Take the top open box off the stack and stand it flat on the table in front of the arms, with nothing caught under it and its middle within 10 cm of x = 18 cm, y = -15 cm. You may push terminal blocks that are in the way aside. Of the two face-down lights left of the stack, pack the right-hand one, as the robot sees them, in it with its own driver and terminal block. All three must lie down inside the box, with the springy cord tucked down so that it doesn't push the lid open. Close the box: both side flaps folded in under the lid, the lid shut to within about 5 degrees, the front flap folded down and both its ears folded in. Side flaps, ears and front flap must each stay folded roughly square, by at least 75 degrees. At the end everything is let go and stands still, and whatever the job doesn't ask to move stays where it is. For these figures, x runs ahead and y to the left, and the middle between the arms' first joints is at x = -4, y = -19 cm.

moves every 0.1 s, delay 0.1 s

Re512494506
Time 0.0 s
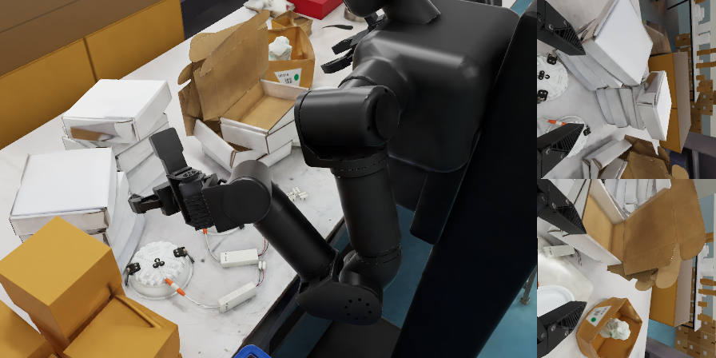C544 R538683570425559531538499593103e629671489 L439682439452557567581501558104e540674374

Re524488513
R504501502e530483516
R505501502e530482516
R505501503e529480516
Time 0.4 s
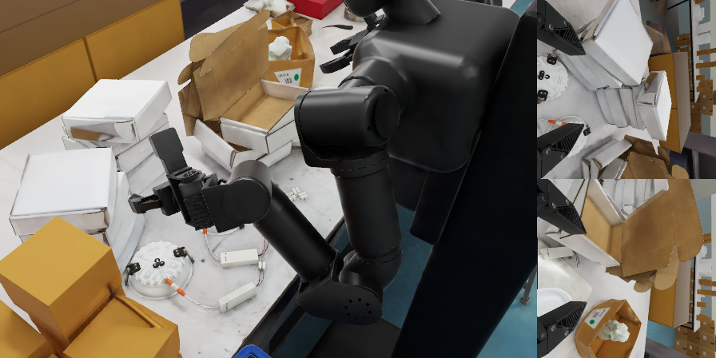C544 R537682570424558530537500593103e637667493 L439682439452557567581501558104e540674374

R505502503e527478516
R506502505e529475519
R507502506502501498500e531471521
R506501507502501498500e530468522
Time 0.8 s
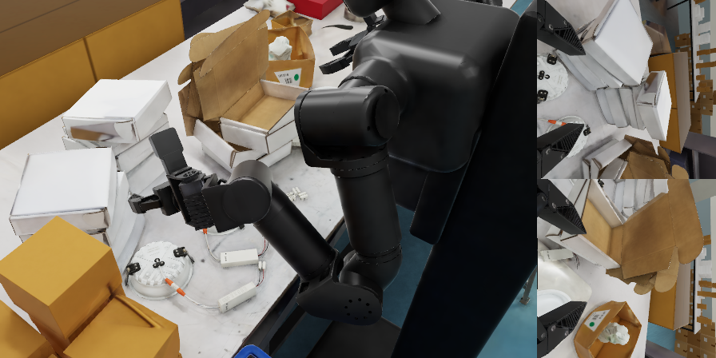C544 R537683569424558530537501593103e646660498 L439682439452557567581501558104e540674374

R504501504e529466524
R502499502e527464524
Re521469520
hold
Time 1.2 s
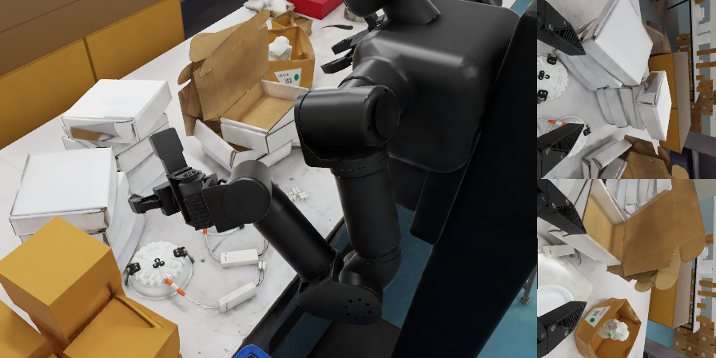C544 R538683570425558531537498593103e654652504 L439682439452557567581501558104e540674374

hold
R498498501
hold
hold
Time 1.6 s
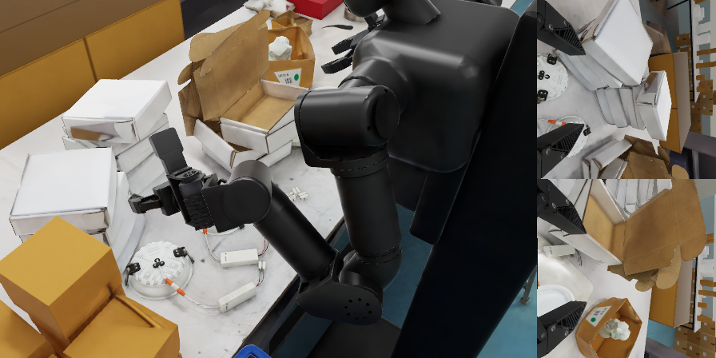C544 R538683570425559531537499593103e656648506 L439682439452557567581501558104e540674374

hold
R496501498498503496494 L506503503497507504489
R492503495497504492494 L512505506494514507489
R486498494499503492489 L517511504492516507480
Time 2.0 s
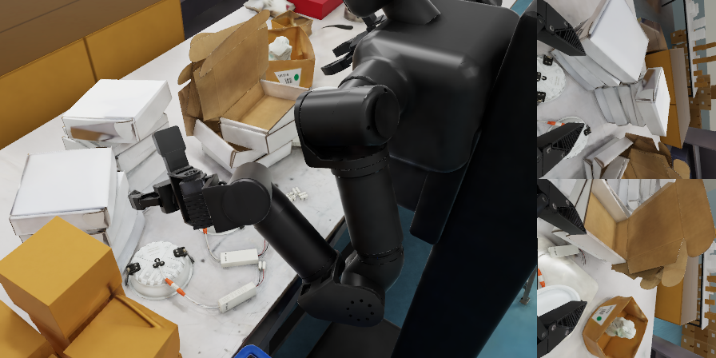C544 R539685570429563532541500591101e654649510 L440681440453556569585506553100e541673371

R485497495499503492491 L516512504492516508485e503481463
R485497494498503492488 L517513505491517508481e499479462
R484497497498504493492e461513532 L516513502490517508487
R483497497498504493489e470500536 L517511504491517507481
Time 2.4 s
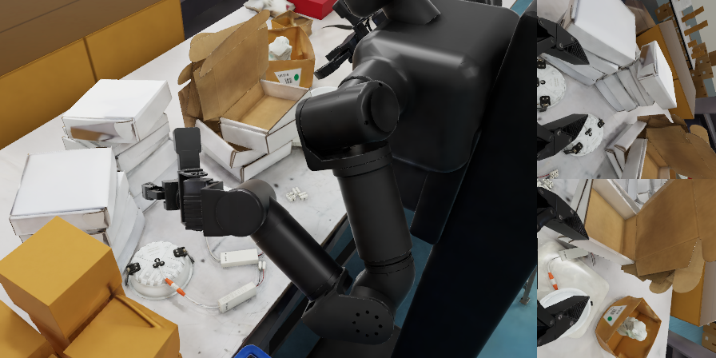C544 R535686567441574533545497589088e641657520 L446684443463558572593522530079e542666359

R488501498498504491492 L517511504492516507486
R488502497498504491488 L516511505492516508480
R489504496497504491492e494465543 L516511505492517508486
R490506494497503490488e492462542 L517510505492517508481
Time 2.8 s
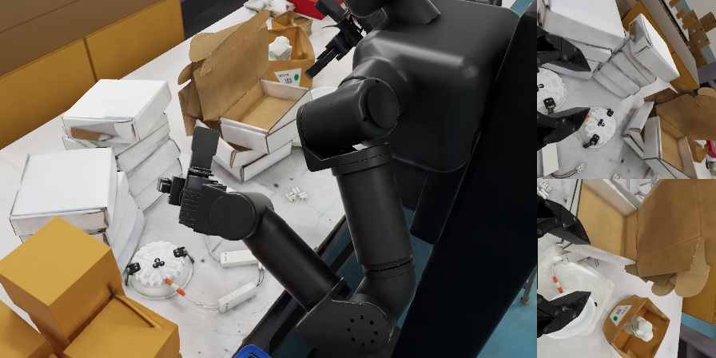C544 R530686565452581534551495586076e631653534 L452687445472562574593536505058e540660351

R493506495498503488492 L516510505491517508486
R491505494498504489488 L516511505491517508481
R490503496498504490492 L515510506492517509486
R489503494497504491489e473483522 L516510505492517508480
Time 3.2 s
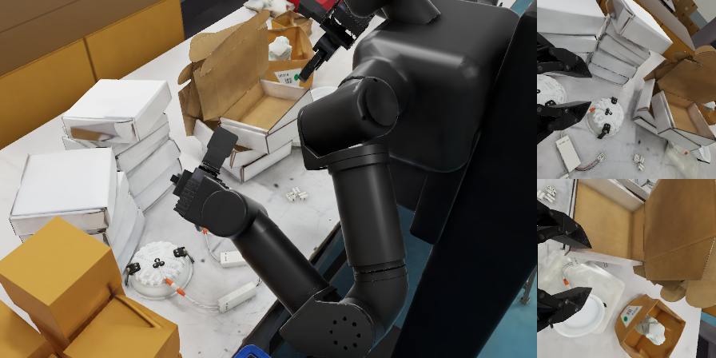C544 R527689563467589533555490583064e625642547 L458690448482567572586546479038e534655344

R488502495498504491492e473481521 L516509505492517508486
R494500500500502494495 L510506503495510505491
R494500499499502495492 L509506503496509504486
R495502497498503494493e485478515 L510506503495510505488
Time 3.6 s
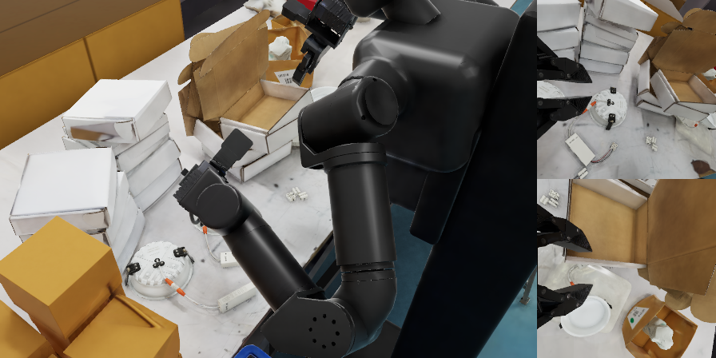C544 R524690560478592531558487581055e616637554 L463693450488572569575552459021e527651341

R495501498499503494495 L509505503495510505491
R497499501501501496500 L506503503497506503500
R498500501500501497493 L504502502498505503489
R498501500499502497493e491486507 L505502502498506503489
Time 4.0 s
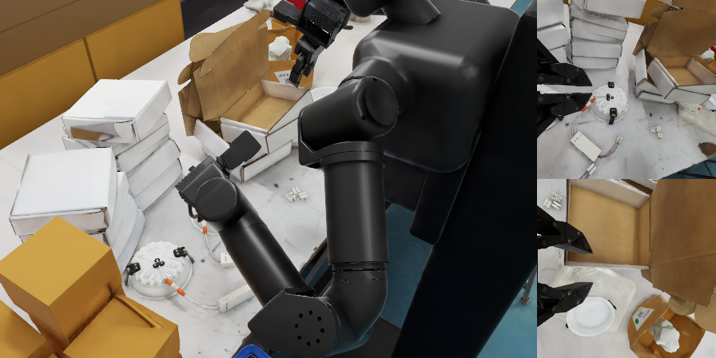C544 R522691559485594530559484579048e611631558 L466694451491575566567553449008e523649339

R498500500500502497495 L505503502497506503494
R498499500500502497500 L504503502497505503500
R497501499499502496500 L505502502498505503500
R497501499499501496500 L506502503498506503500
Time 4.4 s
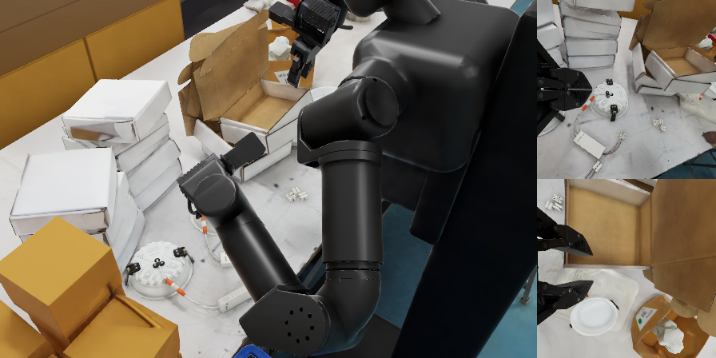C544 R521691559490595529560483578043e607627560 L467695452493577564561554442000e520648339

L504502502498504501500e491495498
hold
Re500493502
Re500493502
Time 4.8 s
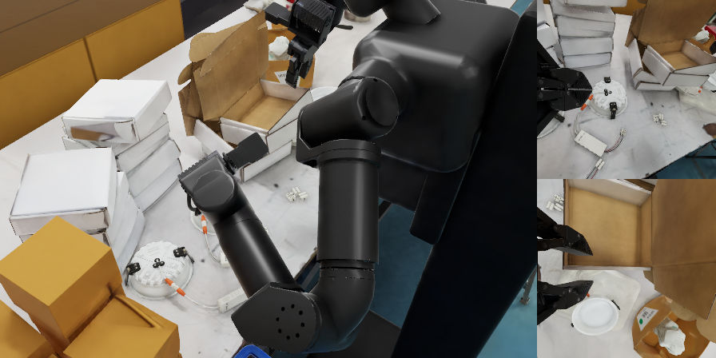C544 R520691558492596529560482578043e605625561 L469696452494578563557554438000e518647338

hold
hold
hold
hold
hold
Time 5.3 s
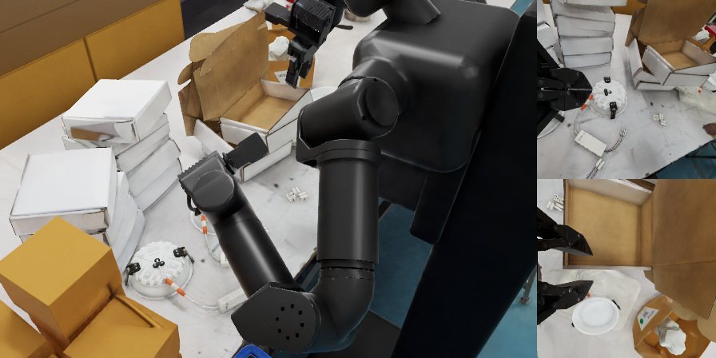C544 R521691559492596529560481578043e604624562 L469696452494578563557554438000e517647338

hold
hold
hold
R498508503
R497517506501500501500
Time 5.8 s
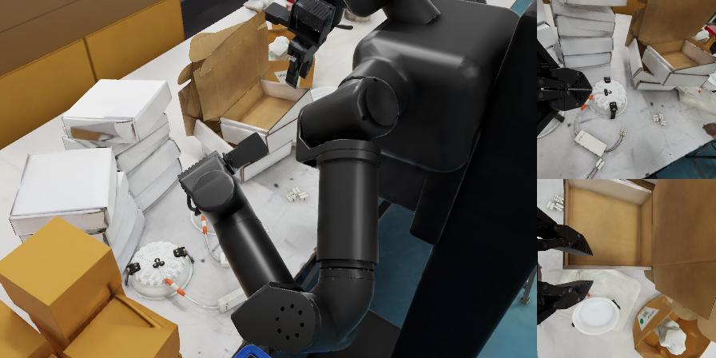C544 R520692559492596529560482578043e604623562 L469696452494578563557554438000e517647338

R498521507501500500492
R499521505500500499492e497498501
R499520506500500500485e497496501
R499518508501500500489
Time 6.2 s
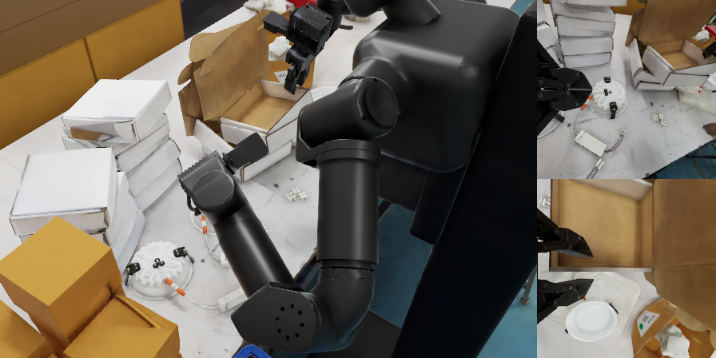C544 R519699561491595529560482578036e604624561 L469696452494578563557554438000e517647338

R501511506500501499466
R501505501500500499471
R500501500500500500482
R500500500500500500492
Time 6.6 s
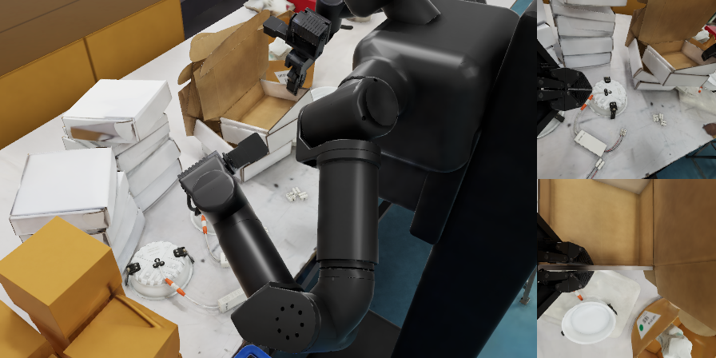C544 R519703562492595529561482577009e603624561 L469696452494578563557554438000e517647338

R500500500500500500492
R500500500500500500492
R498488503
R496476505
R493468509
R493467511
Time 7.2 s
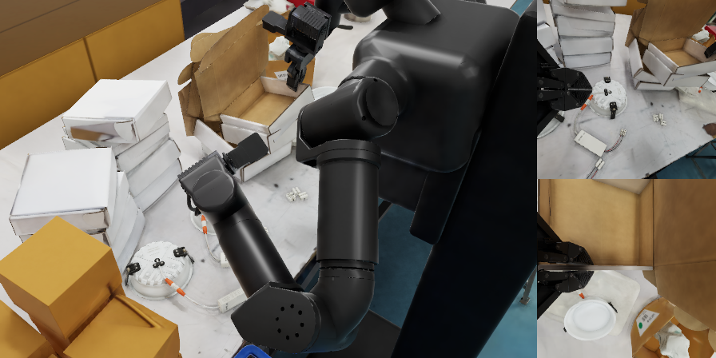C544 R519698563492596528560482578009e603623562 L469696452494578563557554438000e517647338

R495479508e498485504
R497491505e499489503
R500498503
hold
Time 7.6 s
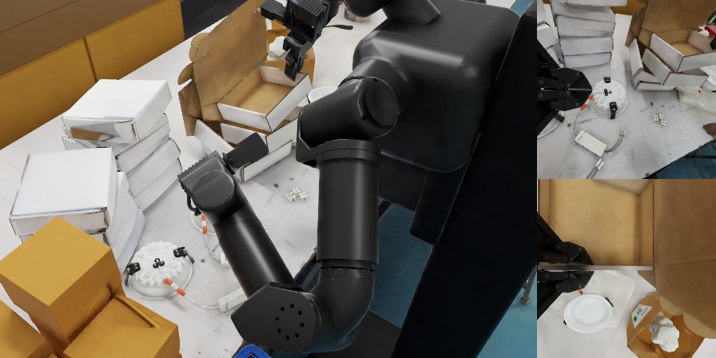C544 R517691565492595529561482577009e602618563 L469696452494578563557554438000e517647338

hold
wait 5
R507494487498500501492 L503501499501503503500
R514489475496500502492 L507503499501506505500
R517487470496499503492 L509506497500507506500
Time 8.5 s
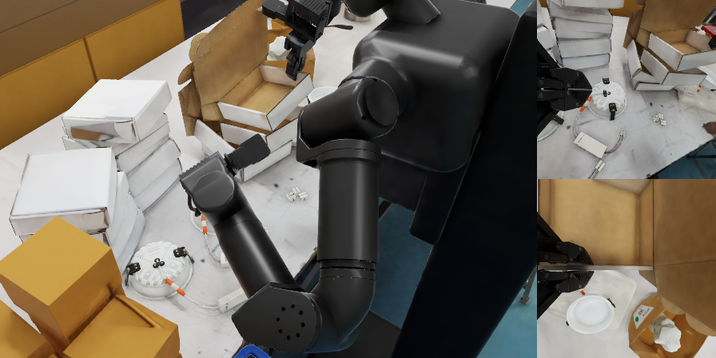C544 R519689562491596527561484577009e604617563 L469696453494577564554556437000e518646338

R517487470496499503492 L509506497500507506500
R518487469496499502492 L509506496500507506500
R517487470496499502492e519487498 L509506496500507506500
R518490470497499502492e518487498 L509506497500507505500
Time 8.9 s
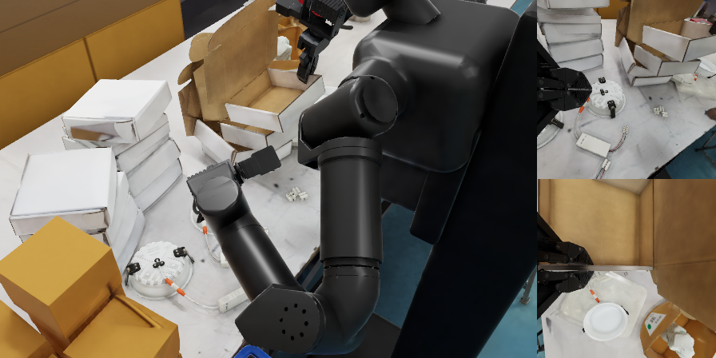C544 R526684550488597521561491579009e613615562 L473697452494576565542561433000e519643336

R518491470497499502492 L509506497500507505500
R519494468497499501492 L508506497500507506500
R519497468497499500492 L509506497500507506500
R520500467497498499492 L509506497501507506500
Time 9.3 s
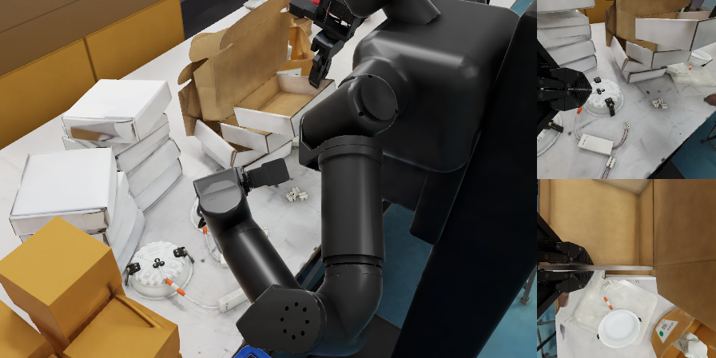C544 R533681538485598516561496579009e619611561 L476699452494574567529565430000e520641334

R520501468497498499492 L509505497501507506500
R521502467 L509506496500507505500
R522503467498499499492 L509505497500507505500
R521503467497498499492 L508505497500507506500
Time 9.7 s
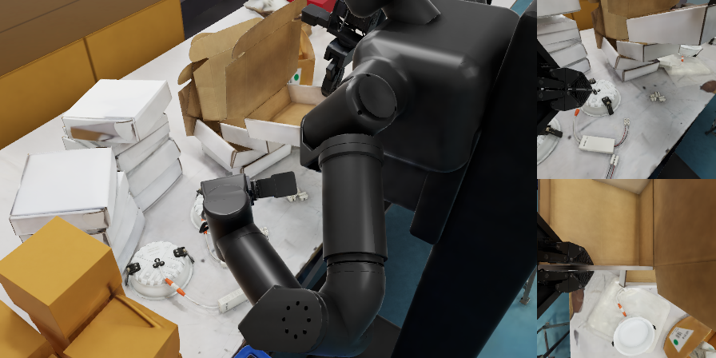C544 R541681525486598513560498580009e623611560 L480701451495573568517568429000e520639333

R520509470498498499492 L509506497500507507500
R520515471498499499492 L511506497500508507500
R518514474498499498492 L510505498501507505500
R515520480 L509504498501507505500
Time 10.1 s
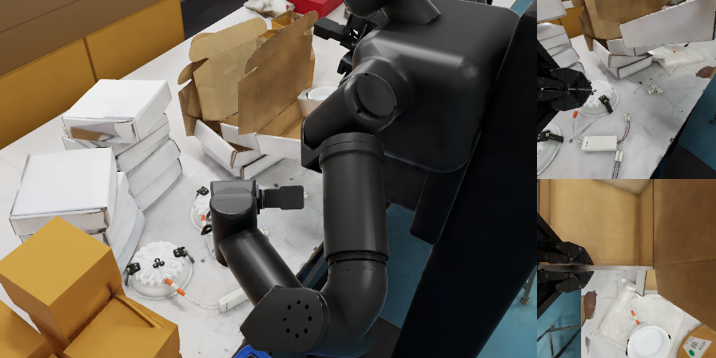C544 R548685514486599510559500581009e625612559 L484703451495572570502570428000e521638332

R513529483498499499492 L510506497500508507500
R515529483497499498492 L510505498500508506500
R514530487 L510504498501507505500
R511534489 L510505498501508506500
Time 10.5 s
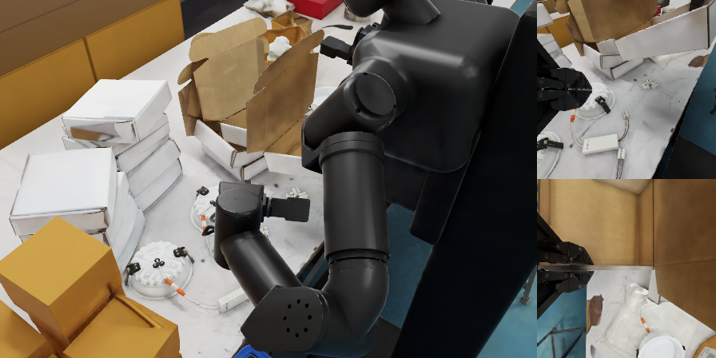C544 R552695509486599509558501582009e626617558 L487705450497570571488570430000e521637332

R513537488 L511506497500508506500
R514536486500501500492 L510505498500507506500
R515535485501501501492 L510504499501506505500
R518535482500500500492 L510504499501506504500
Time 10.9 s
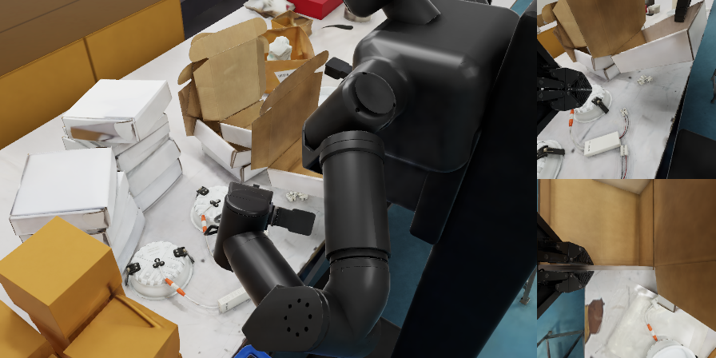C544 R555708506484598511559500581009e626623556 L490707450498569572475569432000e522636331

R519534482501500501492 L509504498500506504500
R519533482502501502492 L509503499500506504500
R521533479502501502492 L509503499501506504500
R520533479502501503492 L509504499501506505500
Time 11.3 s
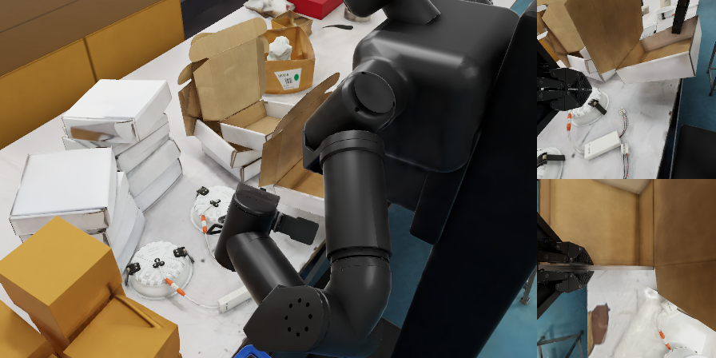C544 R560721501480597515559500580009e627631553 L493708449499569573465568436000e522635331

R520533479502501503492 L509504498500506505500
R519531481502501503492 L510503499500505504500
R515526486e509517484 L511504500501506505500
R511522491501500501492e509513487 L514505501501508506500
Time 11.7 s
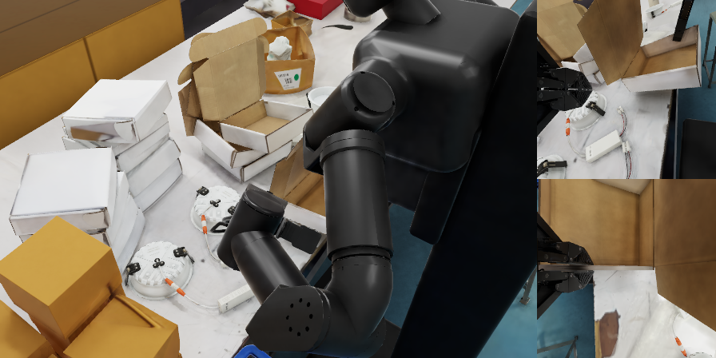C544 R566733495475595520561500580009e628640548 L496709449500568573454565440000e522635331

R499515497503502503492 L519505513500506504500
R492511498502504503492 L522504525500504502500
R487506500502505503492 L520501534501503501500
R486504502502505503492 L517500536
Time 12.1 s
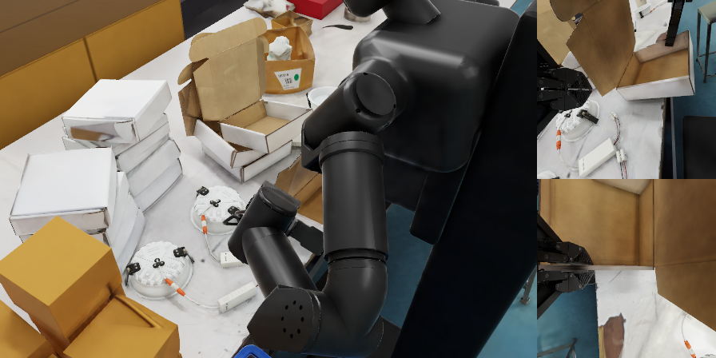C544 R565739494473593523563499577009e629646543 L503712455502568573447563443000e522639333

R487503502502505503492 L515498537
R487503503503505503492 L515499537
R487503502502504503492 L515499537
R486503501502504503492e501512489 L515499537
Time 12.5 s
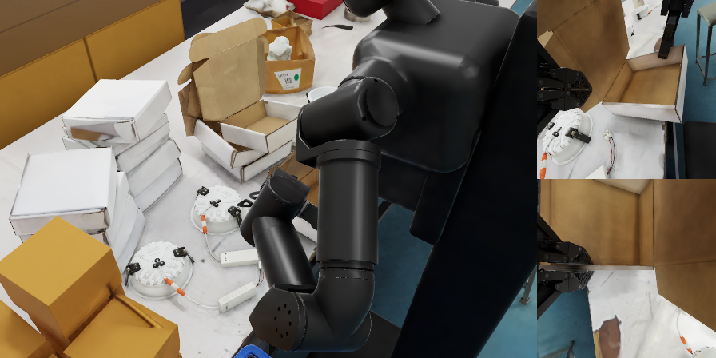C544 R560741496471591528568499573009e626650541 L510713468502569573446562443000e521651342

R487502501502506503492e501513486 L507496539
R488503498502507503492 L500495541
R493502498501504502492 L495494528
R495501497500503501492 L489492522
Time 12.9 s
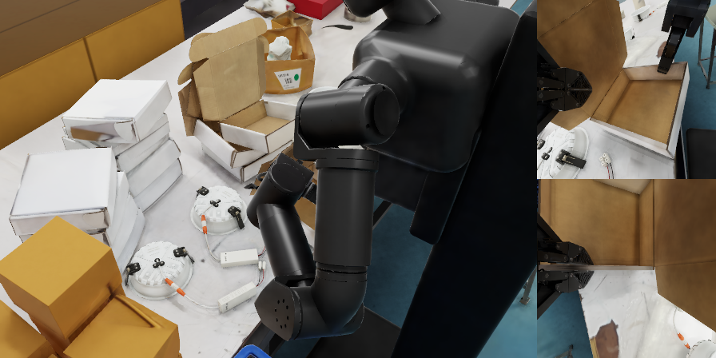C544 R556742496470589533574499568009e625655536 L513713481503568573446563443000e521663353

R495500498500503501492 L484494519
R494500496500504501492 L482493521
R497499497e506505490 L488494513
R498500497e508504490 L491495511
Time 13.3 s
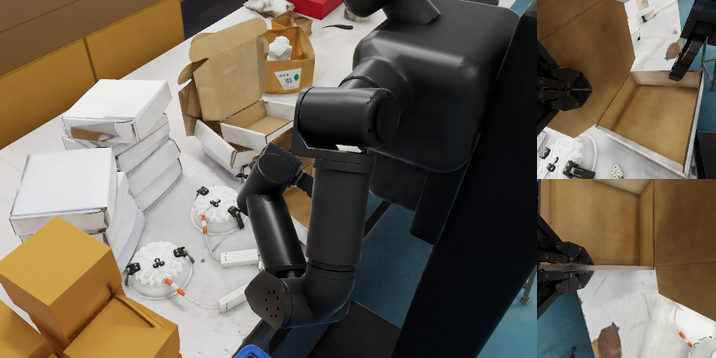C544 R554742496471589535576500565009e624657534 L508711488503568573446563444000e517667360

R499500497500502500492 L492497510
R498500497 L490496511
R498500497 L492496509
R498499498500501501492 L494497507
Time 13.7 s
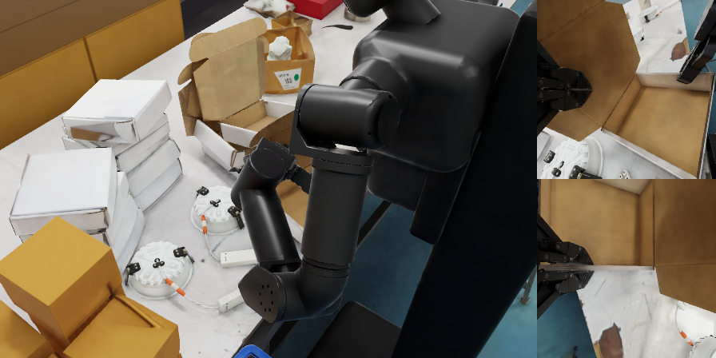C544 R553742495471589536577500563009e626659532 L505710491503568573446563444000e515669364

R498499499 L496498506
R498499499500502500492e507502492 L496498505
Re508503490 L496498505
R499500498 L496498505
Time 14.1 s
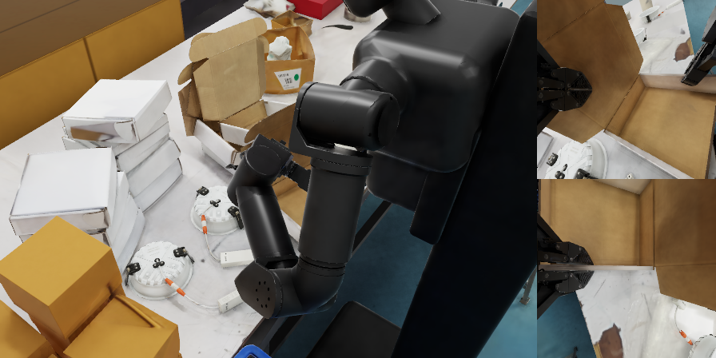C544 R553742495472589536578500562009e627659530 L503709494502568574446563444000e513669366

R499499497 L497499505
R499499498 L498499503
hold
hold
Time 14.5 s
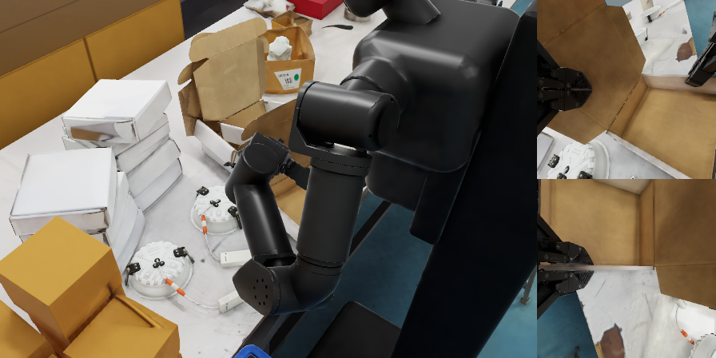C544 R553742495472589536579500562009e628660529 L502709495502568574446563444000e512670367

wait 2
R499499499500500501515 L493499487
R499500499500501501515 L485499474
R500500499500501500513 L485502473
R502493500495498500517 L485503473
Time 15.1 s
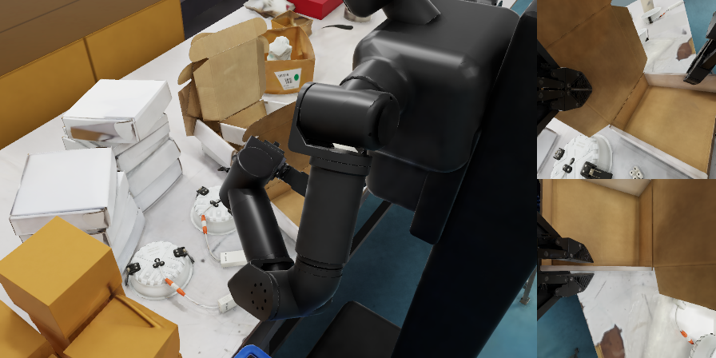C544 R552742494471589536579500561020e628659529 L499708490502567574446564444000e511667363

R503485500490496500513e515480516 L482502471498500501500
R502485503493498500509e514482512 L484503476497500502500
R495484498494496501507 L481502480495500502500
R489482492492492502505 L475501480493500502500
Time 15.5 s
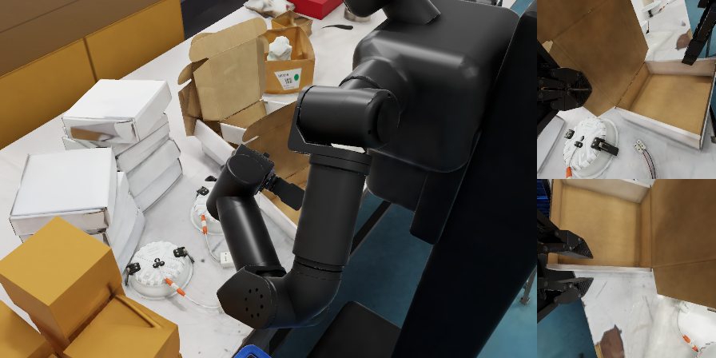C544 R553737493470592525576507564034e631654533 L493709480502569572446561443000e508661355

R489483497495494502500 L474501484493500504500
R481488496500493503500 L475502489494500504514
R471491489503490505500 L474503491493501503507
R465490486503488506500 L470504491491500504505
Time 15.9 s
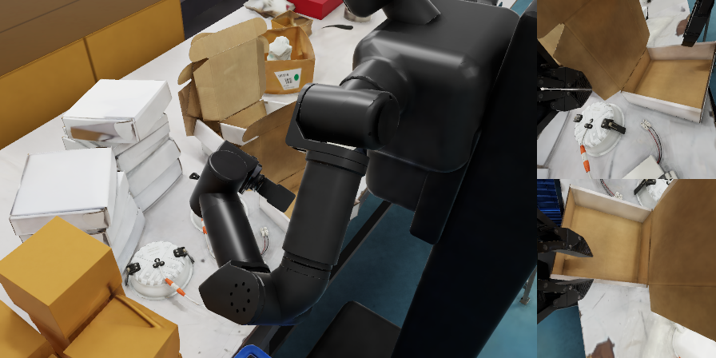C544 R547732490465592517568512572038e630652537 L484710474500576565444554437004e502658355

R479495492502493503500 L480500496495500503500
R492498498e500505495 L493498500499500501507
Re505502494 L500500500500501500508
L500501499500500500507
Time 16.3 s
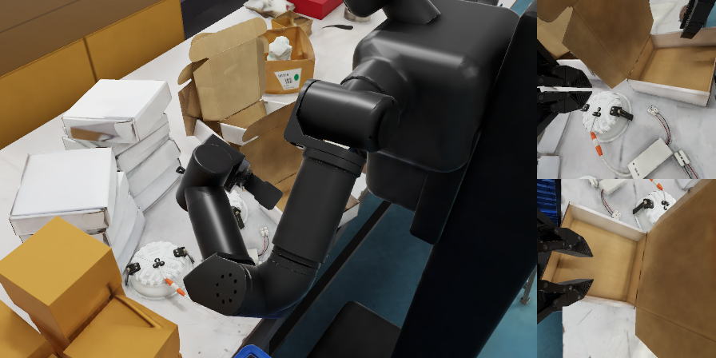C544 R540730487460590516561513578038e626655536 L478710473498579561442549434007e496656357

hold
hold
hold
hold
